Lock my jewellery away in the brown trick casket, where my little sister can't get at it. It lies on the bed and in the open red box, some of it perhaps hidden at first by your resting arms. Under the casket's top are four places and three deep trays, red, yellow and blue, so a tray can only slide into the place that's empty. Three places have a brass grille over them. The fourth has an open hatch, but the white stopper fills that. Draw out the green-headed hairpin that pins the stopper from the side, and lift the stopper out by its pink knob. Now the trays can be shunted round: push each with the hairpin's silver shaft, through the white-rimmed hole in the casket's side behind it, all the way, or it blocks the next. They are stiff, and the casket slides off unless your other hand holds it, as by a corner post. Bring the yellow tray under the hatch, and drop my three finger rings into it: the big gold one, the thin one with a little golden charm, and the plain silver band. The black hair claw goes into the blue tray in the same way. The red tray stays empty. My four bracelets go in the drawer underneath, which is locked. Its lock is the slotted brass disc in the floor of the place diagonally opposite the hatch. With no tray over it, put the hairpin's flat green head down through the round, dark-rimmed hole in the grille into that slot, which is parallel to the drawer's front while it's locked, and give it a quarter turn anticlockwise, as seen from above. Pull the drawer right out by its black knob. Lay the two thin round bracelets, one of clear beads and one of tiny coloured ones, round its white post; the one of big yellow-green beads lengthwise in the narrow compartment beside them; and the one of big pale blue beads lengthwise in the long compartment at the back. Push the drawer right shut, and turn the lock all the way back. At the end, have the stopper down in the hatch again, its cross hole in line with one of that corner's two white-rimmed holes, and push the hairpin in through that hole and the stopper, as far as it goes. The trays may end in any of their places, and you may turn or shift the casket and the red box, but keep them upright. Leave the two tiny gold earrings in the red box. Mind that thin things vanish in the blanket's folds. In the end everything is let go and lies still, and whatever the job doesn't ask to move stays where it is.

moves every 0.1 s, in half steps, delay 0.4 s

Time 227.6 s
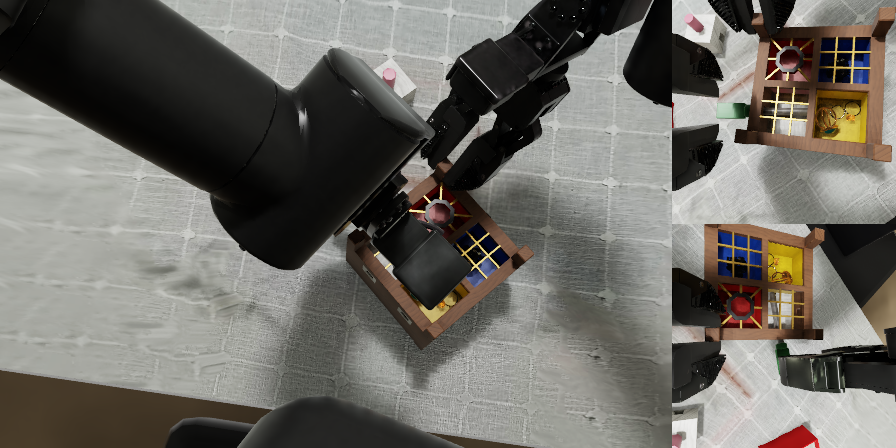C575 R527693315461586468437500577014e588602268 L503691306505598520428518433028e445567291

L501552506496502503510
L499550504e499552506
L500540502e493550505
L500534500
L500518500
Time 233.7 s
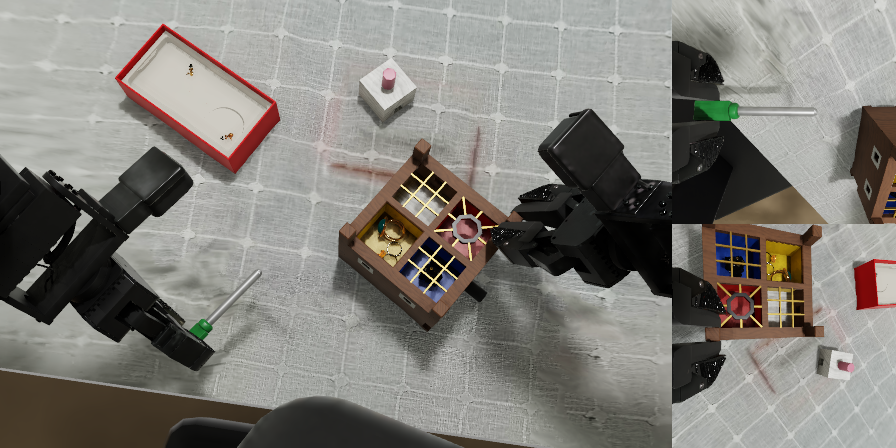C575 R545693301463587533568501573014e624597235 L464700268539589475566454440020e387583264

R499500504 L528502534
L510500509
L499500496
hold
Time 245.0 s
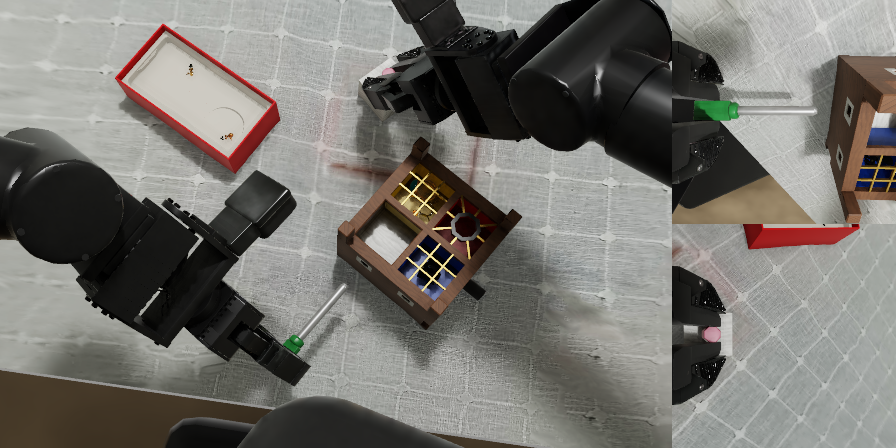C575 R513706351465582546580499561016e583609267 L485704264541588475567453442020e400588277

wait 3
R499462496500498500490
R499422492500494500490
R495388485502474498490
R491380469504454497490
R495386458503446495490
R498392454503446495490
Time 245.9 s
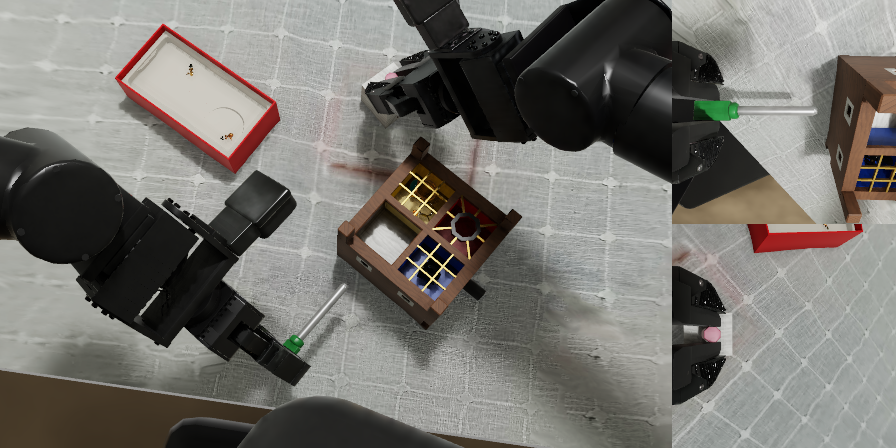C575 R514703349465583544579500561016e585607267 L485704264541588475567453442020e400588277

R496398452503448495490
R498404452503448495490
R499430445503446495490
R501452443506448497490
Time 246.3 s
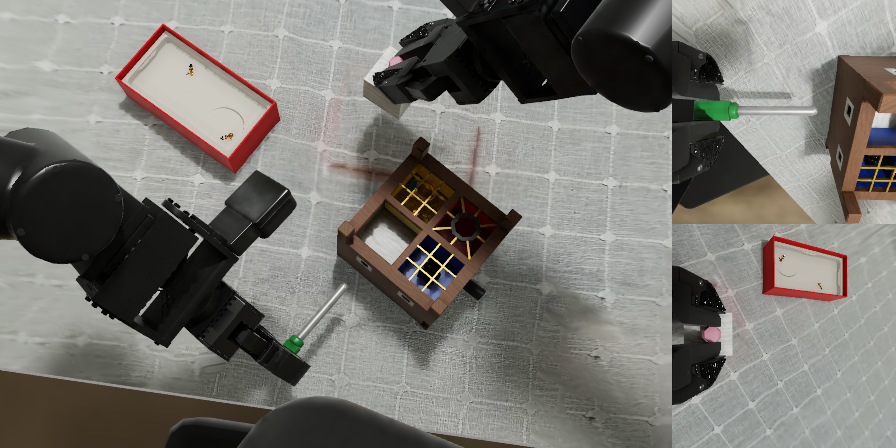C575 R513681341454583532556499583016e594592267 L485704264541588475567453442020e400588277

R499480435503448495490
R499492433503446495490e509474492
R497500436504446497490
R502506441504448497490
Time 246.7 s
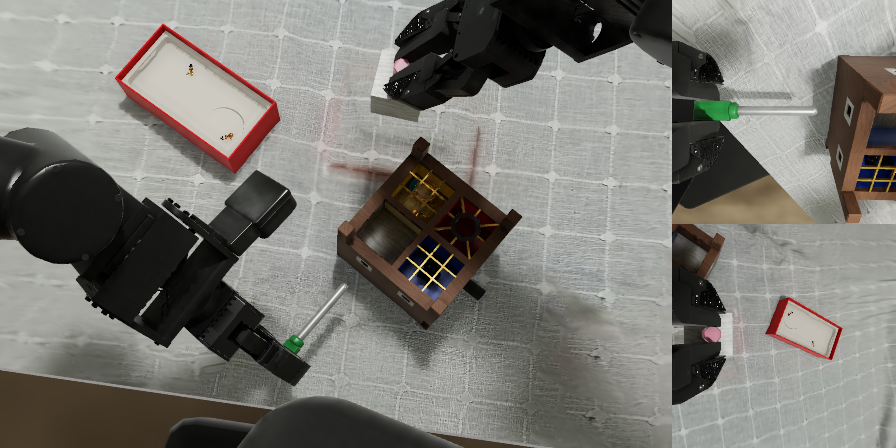C575 R513665330448584514520496598016e599580265 L485704264541588475567453442020e400588277

R501514443504448497490
R501516447504448499490
R500520449504448499490
R500524449504448497490
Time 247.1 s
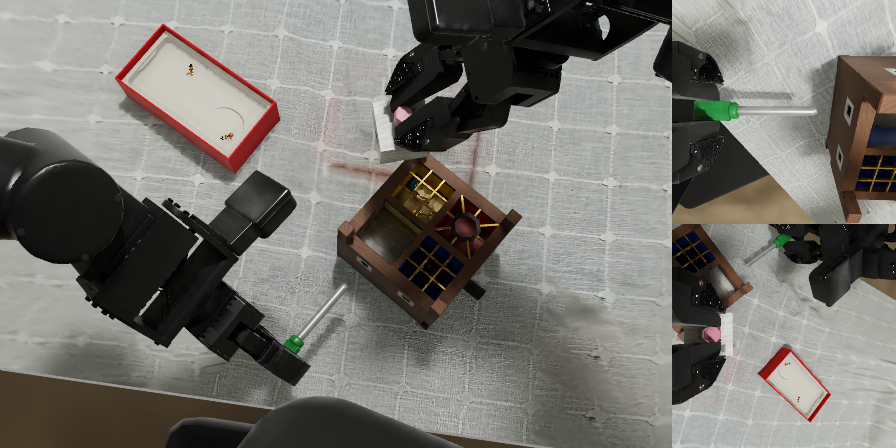C575 R513664316448585496481493598016e601576263 L485704264541588475567453442020e400588277

R498530454504450499490
R501536457502454500490
R502546475500474500490
R499552492500492500490
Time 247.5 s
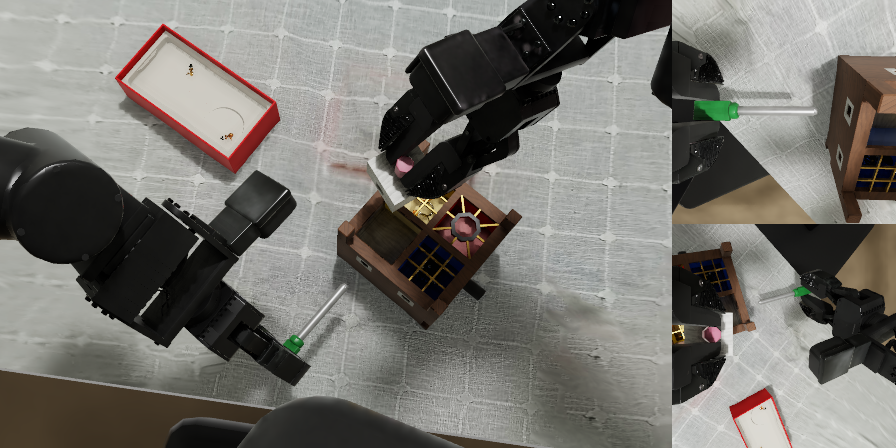C575 R513668305454586479445491583016e600578264 L485704264541588475567453442020e400588277

R500534500
R500512500
R499498504
R497498505
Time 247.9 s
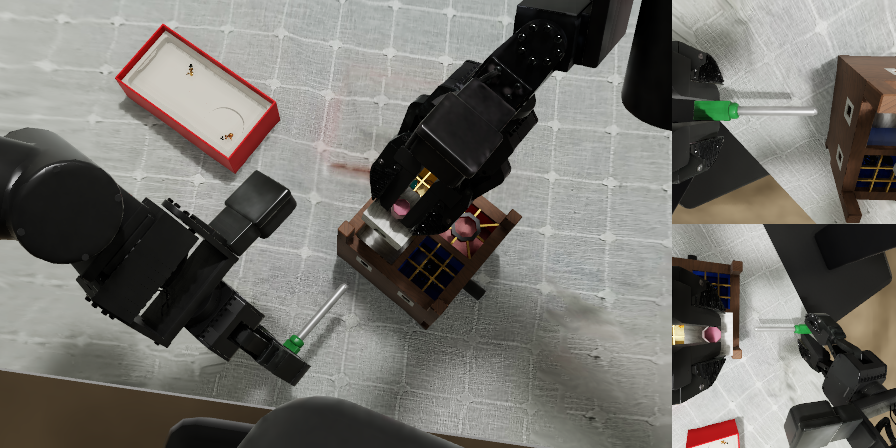C575 R513676298461587469426490566016e596582267 L485704264541588475567453442020e400588277

R496498503
R496498503
R498498502
R498498502
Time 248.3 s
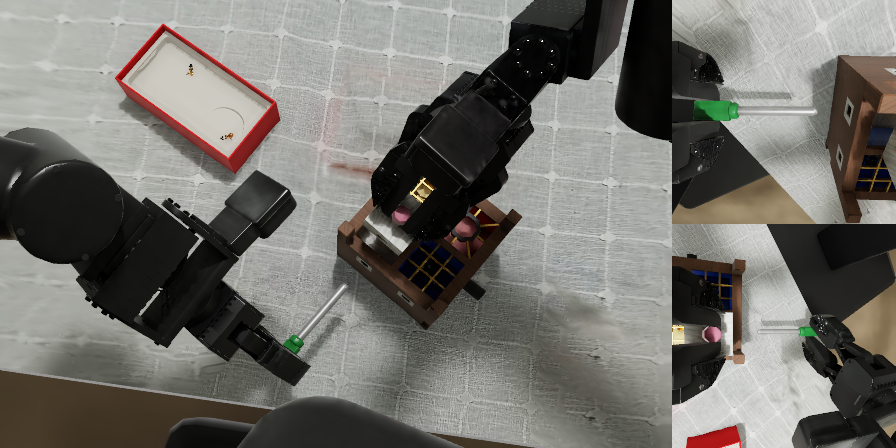C575 R513679297461587469426490566016e595585267 L485704264541588475567453442020e400588277

R498498502
R498498502
R498498502
R498498502
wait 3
R493504497500498500490
R487510492
R491514493
R497516496
R502512498
R501508496
R503504491
R502504488
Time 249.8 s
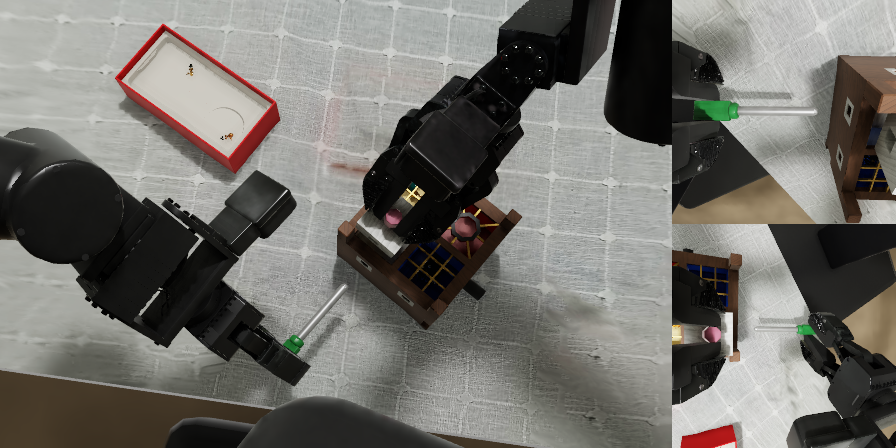C575 R511680297461587469425490565016e594585268 L485704264541588475567453442020e400588277

R503504491496498499490
R502504498492498499490
R502506502488500498490
R501508506486502498490
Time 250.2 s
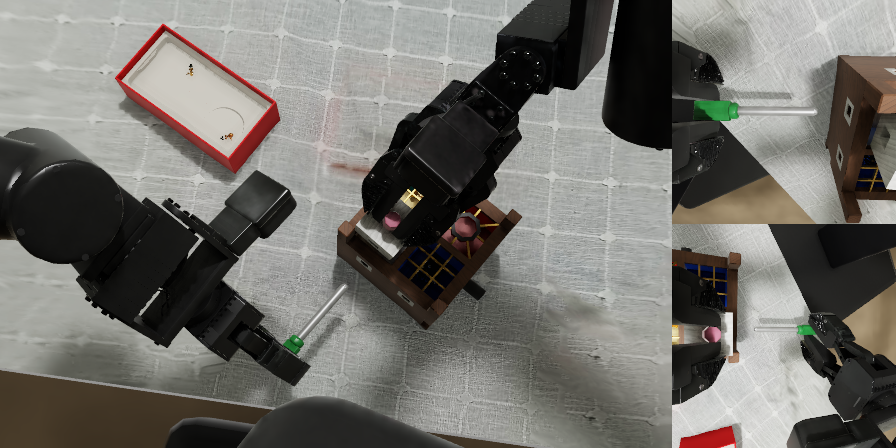C575 R511681296461587469425490565016e594586268 L485704264541588475567453442020e400588277

R499508506486500498490
R499510506486500498490
R501512506492500499490
R501514504
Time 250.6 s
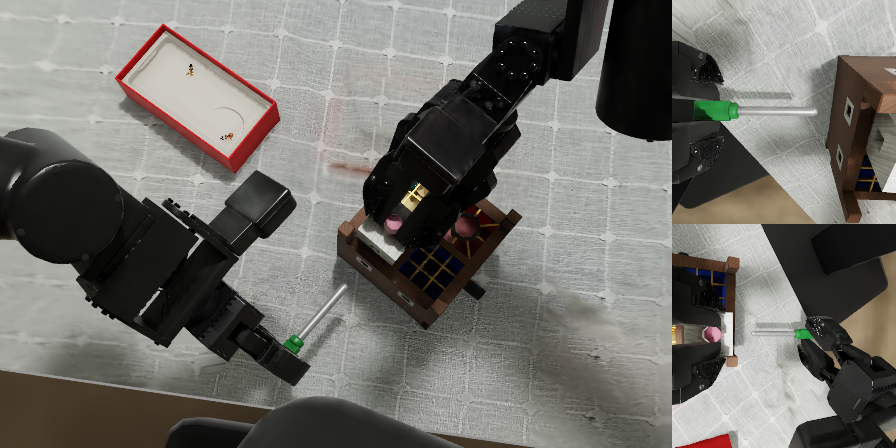C575 R512682296462585464424494565016e592588269 L485704264541588475567453442020e400588277

R500508500
R500504498
hold
hold
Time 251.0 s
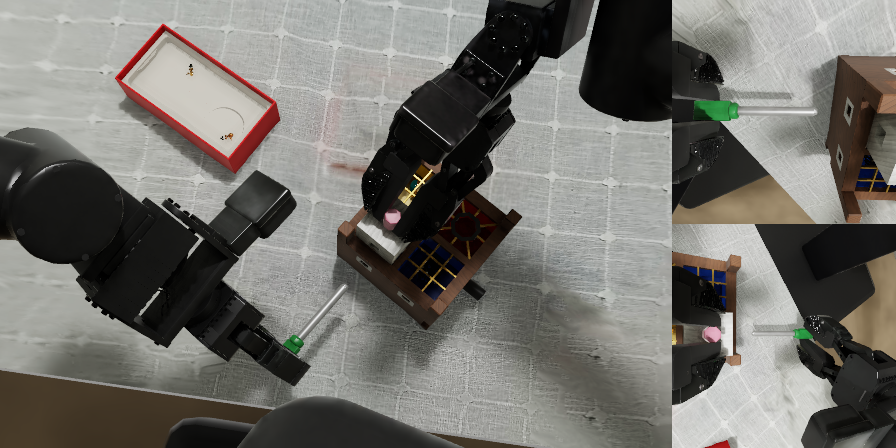C575 R512683297462582458424499566016e588592270 L485704264541588475567453442020e400588277

R500518500
R500532500
R500538500
R500536502
R502528500
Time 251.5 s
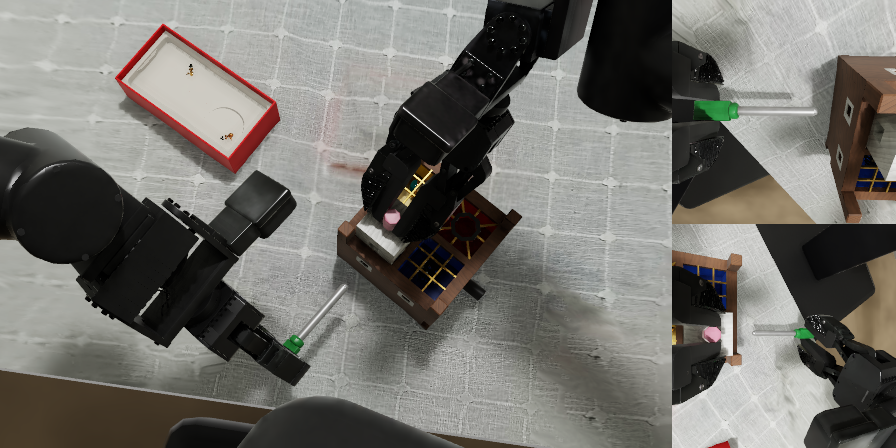C575 R511684298462582457424499565016e587593270 L485704264541588475567453442020e400588277

R502522500
R502512500
R500506500
hold
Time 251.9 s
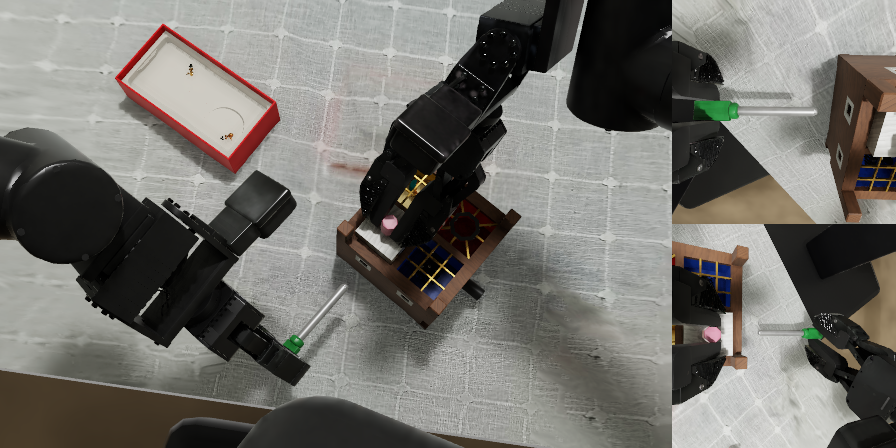C575 R511690298463582457424499565016e585597270 L485704264541588475567453442020e400588277

hold
hold
R502502498500500500525 L492498491
R502500498500500500525 L485498480
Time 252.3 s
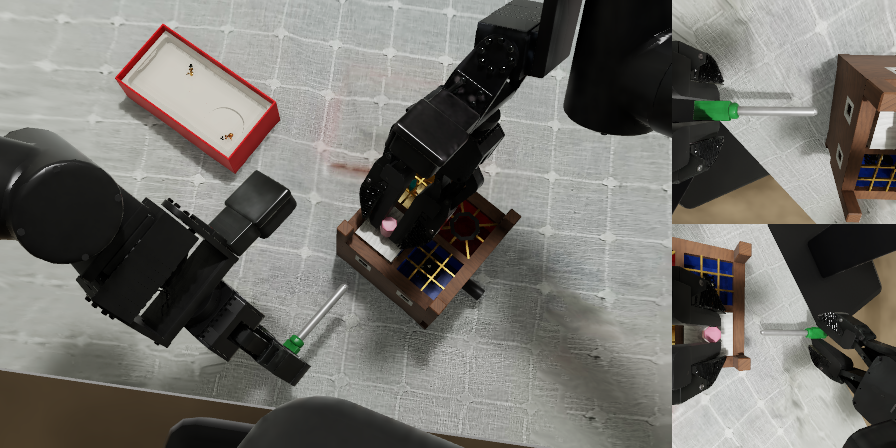C575 R511692298462582457424499565016e584598270 L485704264541588475567453442020e400588277

R502500498500500500521 L487500484
R502502500500500498509 L495500495
R514468512
R526436522
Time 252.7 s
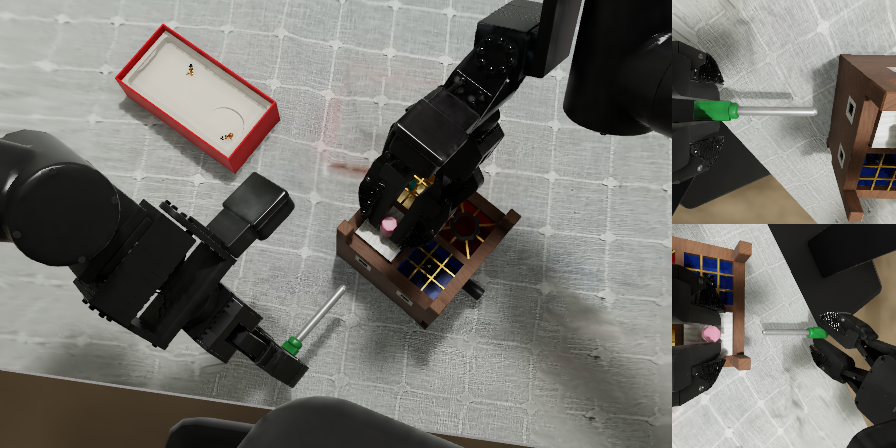C575 R511692298462582457424499565024e584598270 L484704263541588475567453442020e399588276

R563442528504502499500
R591466522506500497500
R614488516505500493500
R612494514507500493500
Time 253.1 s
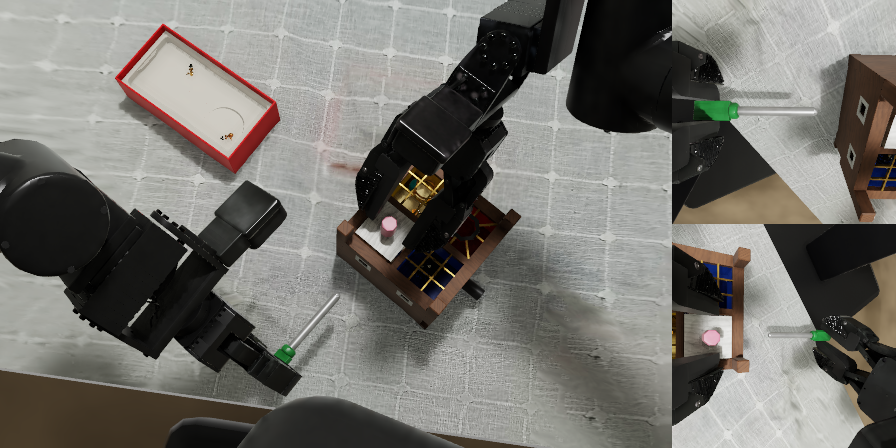C575 R513689298463582457424500565039e586597270 L483704262541588475567453442020e398588275

R618498513507502493500
R616496513505500495500
R570498509
R525500504
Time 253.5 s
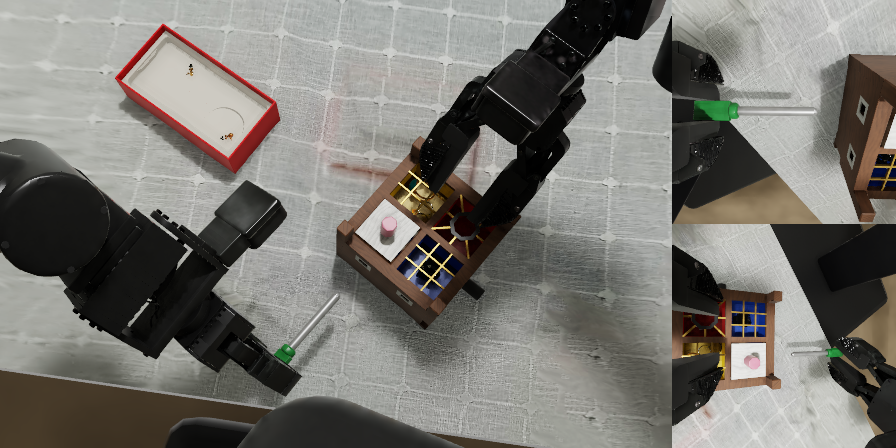C575 R531683303465584460424499565039e595591267 L482704262541588475567453442020e398588275

hold
hold
hold
hold
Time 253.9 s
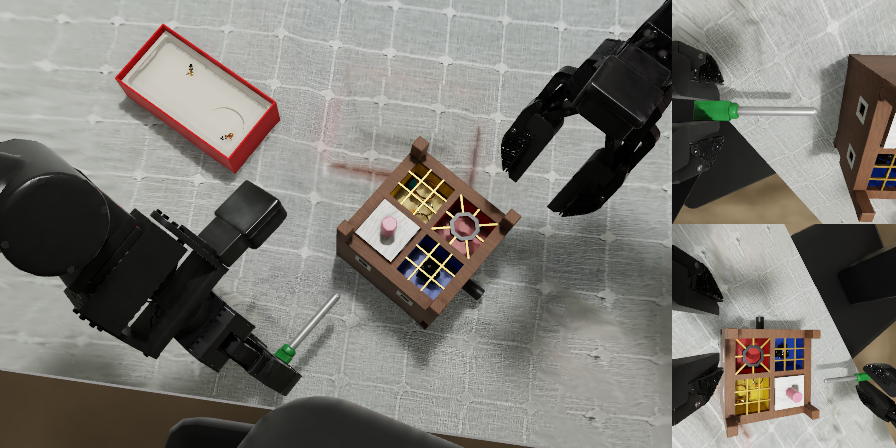C575 R548682305467587463425499566039e601590263 L483704262541588475567453442020e398588275

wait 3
R495518493
R487534484
R484544476
R482542479
R485534482
R488530486
R493518493
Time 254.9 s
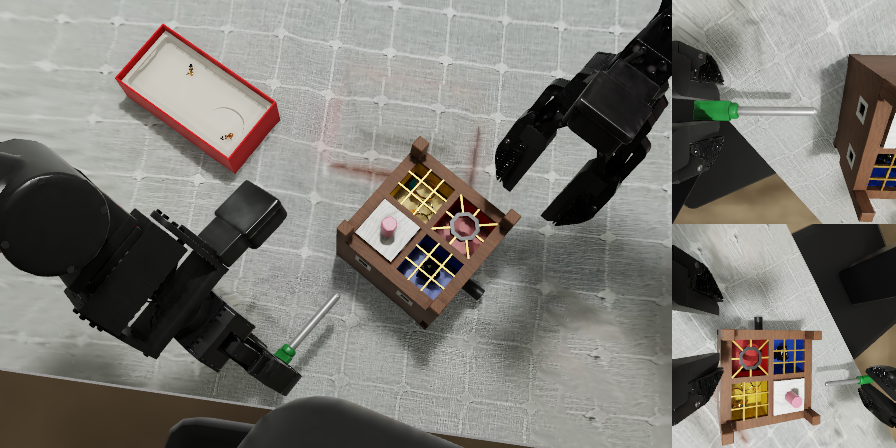C575 R547686303467587463424499565039e601592263 L483704262541588475567453442020e398588275

R497508496
hold
hold
R500500502500502500461
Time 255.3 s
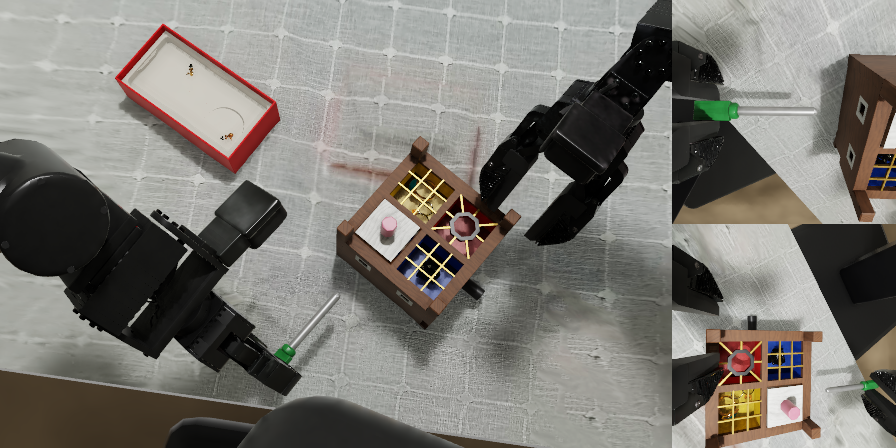C575 R545693300467587462424500565039e600594263 L483704262541588475567453442020e398588275

R500500502500502500461
R498500500500502500470
R500500498500500498487
R500500498500500500487
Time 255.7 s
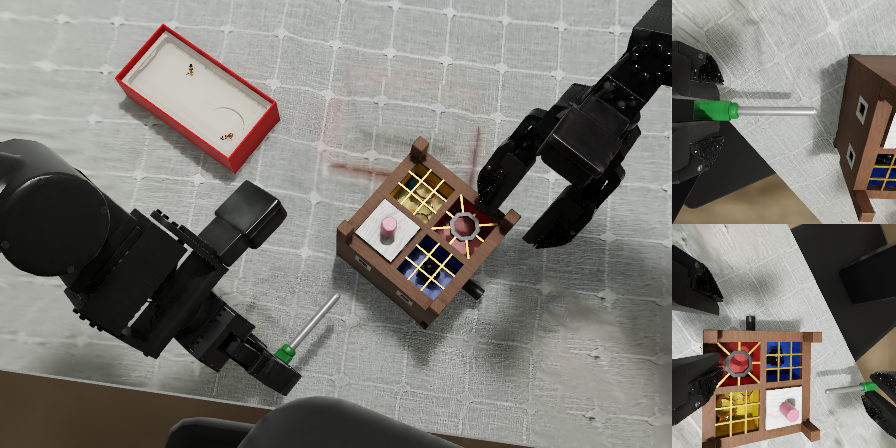C575 R544693300467587462424500565035e600594263 L483704262541588475567453442020e398588275

R500500498500500500487
hold
hold
hold
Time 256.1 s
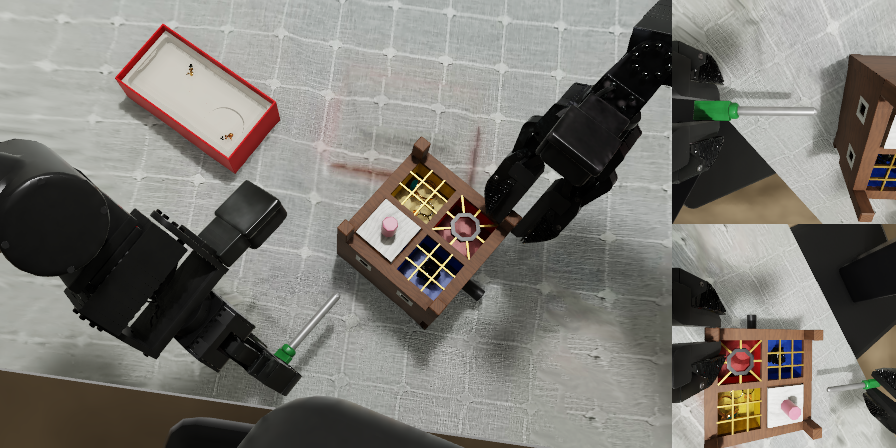C575 R544693300467587463425500566014e600594263 L483704262541588475567453442020e398588275

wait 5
L520500521
L537500542
L530500534
L510502509
L499502494
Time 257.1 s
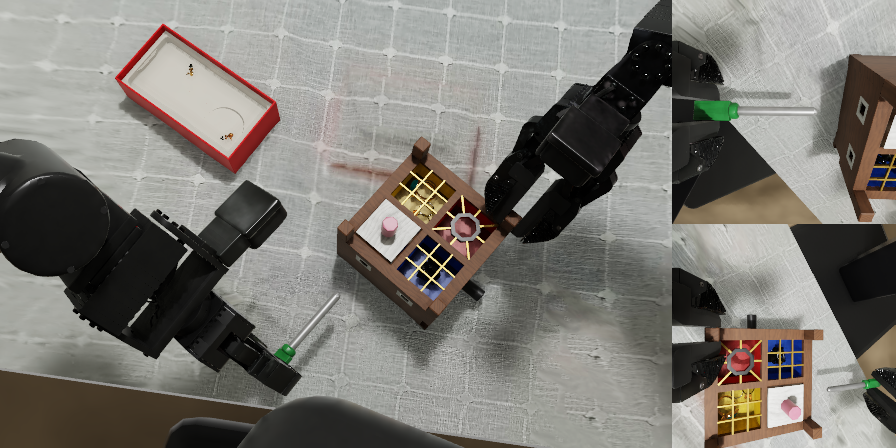C575 R544693300467587463425500566014e601594263 L483704263540588475567453442020e398588275

hold
hold
L503502506
L506504513498504500490
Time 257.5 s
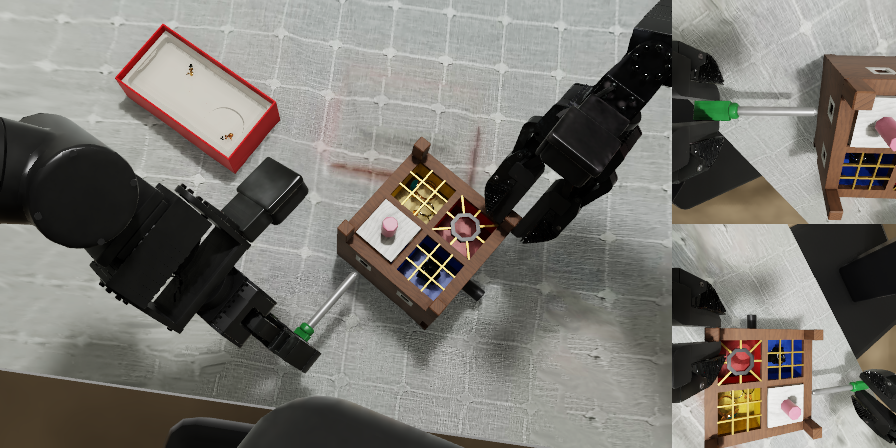C575 R544693300467587463425500566014e601594263 L487704268541588476567453442020e403588279

L509502519
L513500518
L512500514
L512500514
L508500509
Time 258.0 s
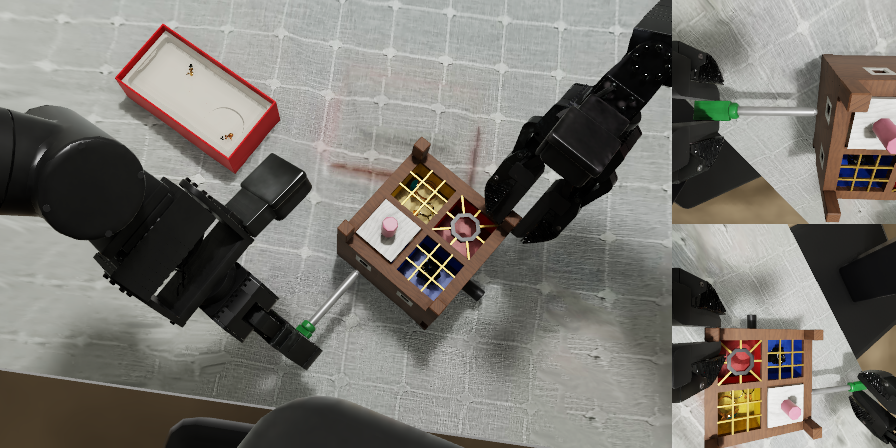C575 R544693300467587463425500566014e601594263 L488705269540588474566453442020e405588280

L505500503
hold
hold
L507500505
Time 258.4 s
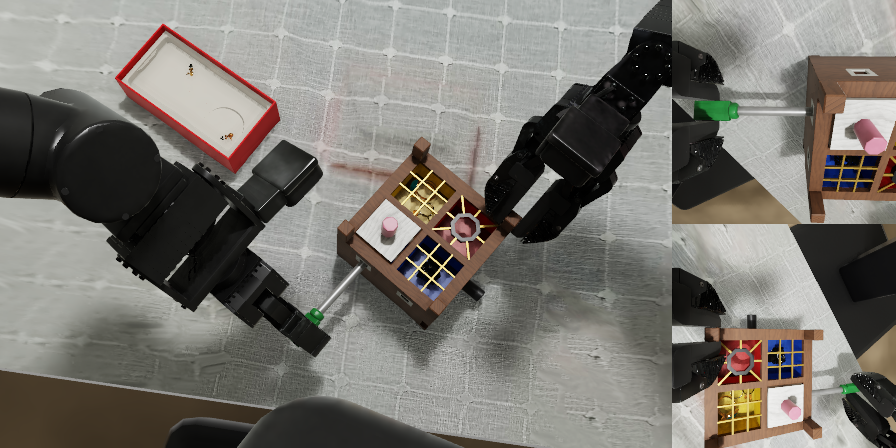C575 R544693300467587463425500566014e601594263 L490705272540588475566453441020e407588282

L512500510
L515500516
L515500516
L510500509
L504500501
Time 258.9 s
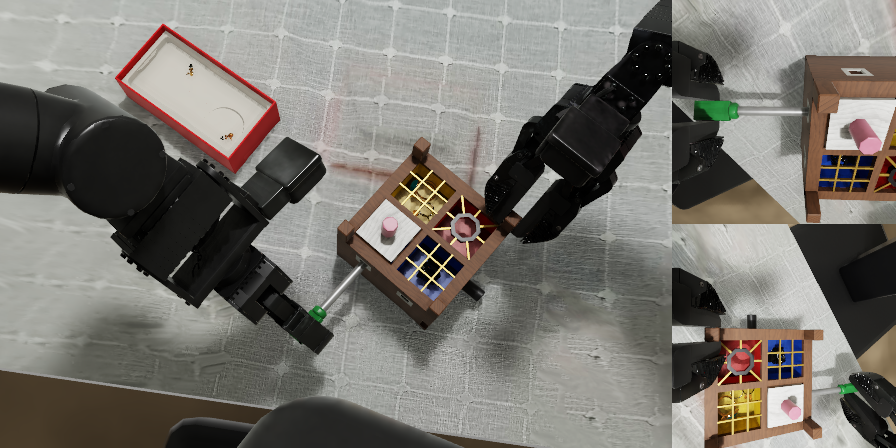C575 R544693300467587463425500566014e601594263 L491705273540588474566453441020e408588282

hold
hold
L515500516
L530502534
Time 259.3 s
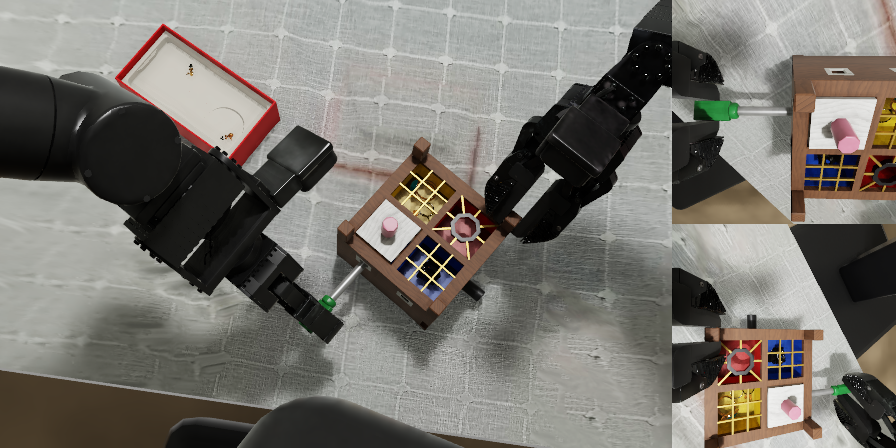C575 R544693300467587463425500566014e601594263 L493704275540588475566453441020e411588284

L537500541
L530500536
L525500528
L523500527
L513500516
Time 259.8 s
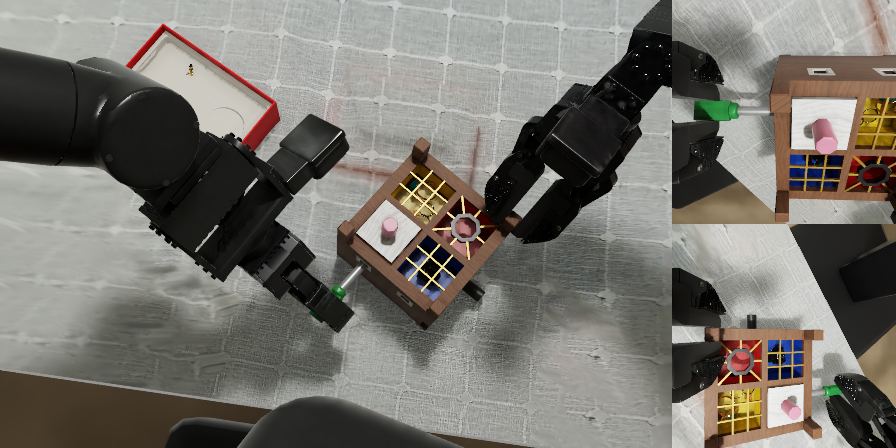C575 R544693300467587463425500566014e601594263 L497705279540588474566453441020e415588286

L508500509
L508498509
L508498509
L508498509
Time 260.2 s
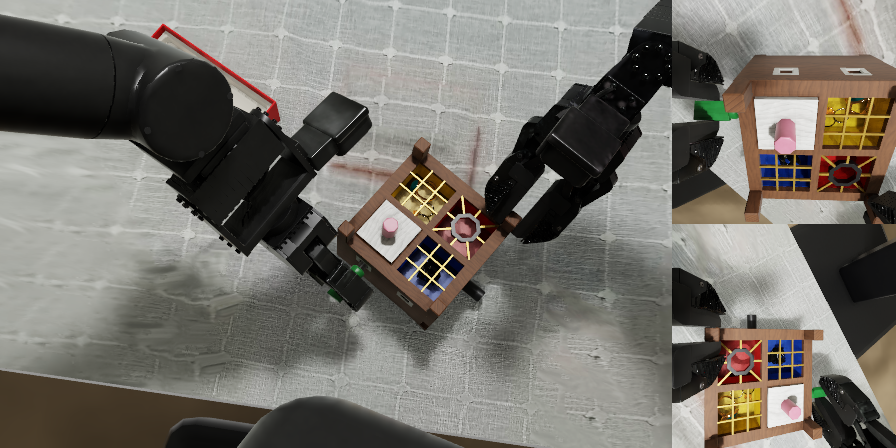C575 R545693300467587463425500566014e601594263 L501705284540588474566453441020e421588288

L508498509
L506498509
L508498509
R498500500500500500527 L508498509504498497523
R500500500500500500527 L506498509504498497523
R500500502500500500523 L505498507502498498520
R501500504502500500510 L498500502500500500509
R501500504
R501500504
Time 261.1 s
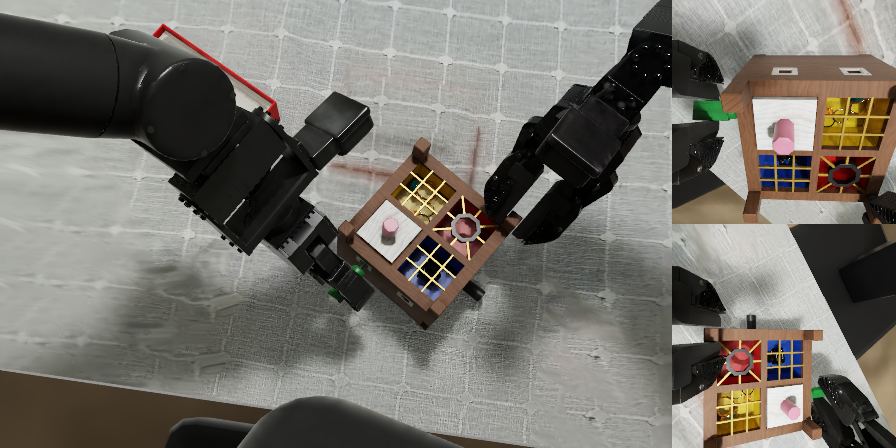C575 R544693299467587463425500566023e601594263 L502705284540588474566453441027e421588288

R503500508
R501500508
R501500508
R501500508
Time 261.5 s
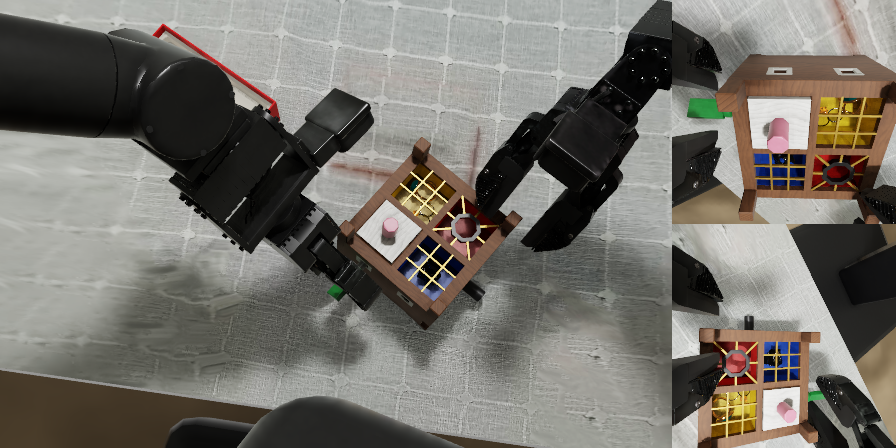C575 R544693299468587462424500565039e601594263 L502705285541588475566453442041e420588288

R513464518 L477470498
R523428531 L454442493
R531406538 L446422495
R532404533 L452416490
R540402524 L457412487
R544402519 L459410484
R525440516 L478444491
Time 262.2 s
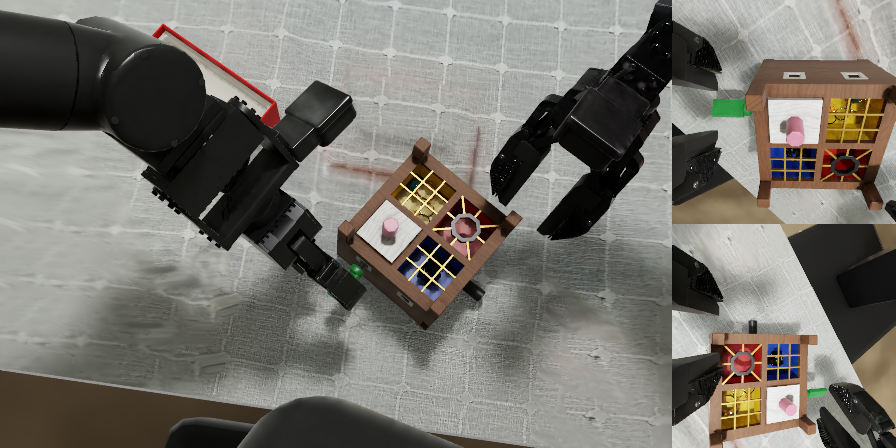C575 R547685301468587461424501565039e602590262 L496697284541588474566452441041e414583285

R506478511 L494480499
R499496504
R501498504
R501498506
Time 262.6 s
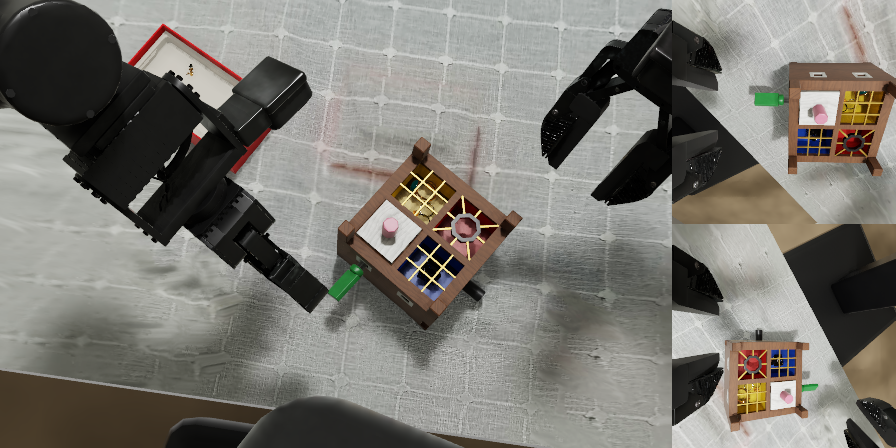C575 R555667304468587462424500565039e607582259 L488681281541588474566453441041e403574279

R501498506
R501498506
R501498504
R501498504
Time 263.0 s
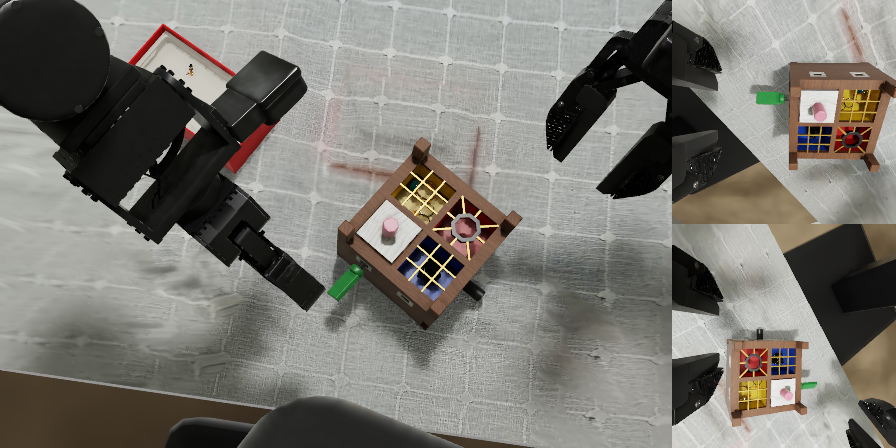C575 R555666305468587462424500565039e607581259 L488680281541588475566453441041e402573278

R501498504
R501498504
R501498504
R501498504
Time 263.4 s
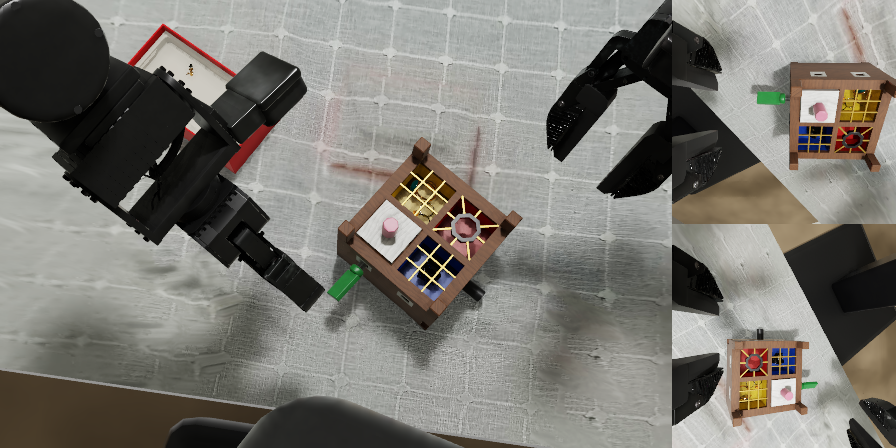C575 R555666305468587462424500565039e607581259 L487680281541588475566453441041e402573278

R501498504
hold
hold
hold
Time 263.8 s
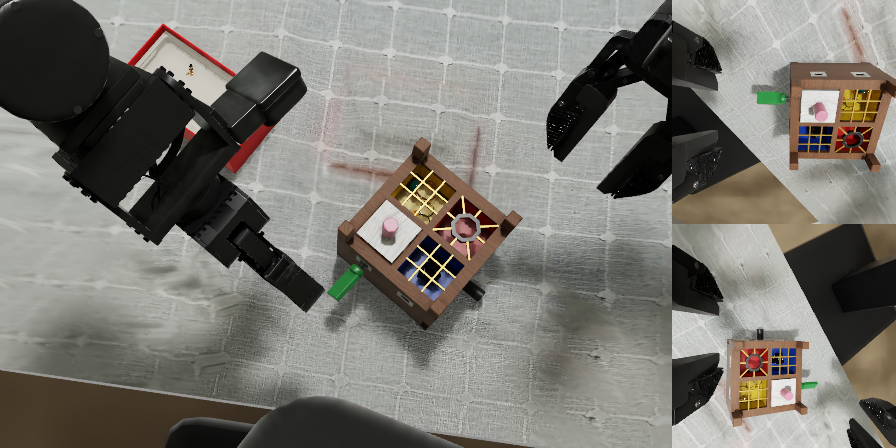C575 R555666305468587462424500565039e607581259 L488680281541588475566453441041e402573278

hold
hold
hold
hold
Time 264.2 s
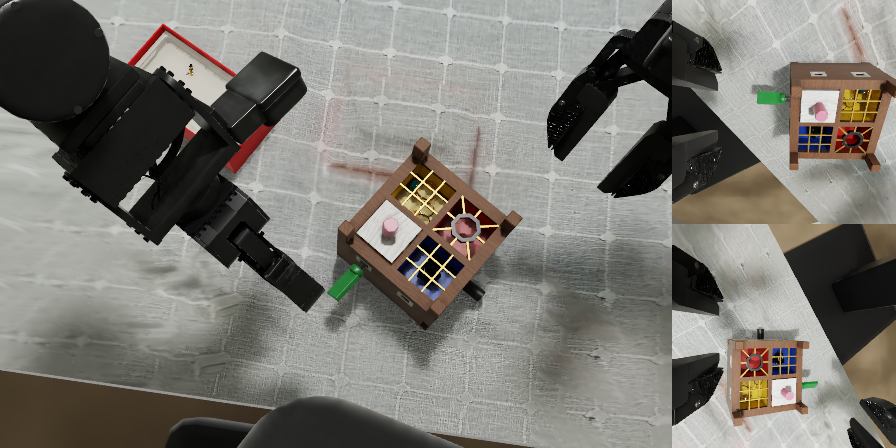C575 R555666305468587463424500565039e607581259 L488680281541588475566453441041e402573278

done
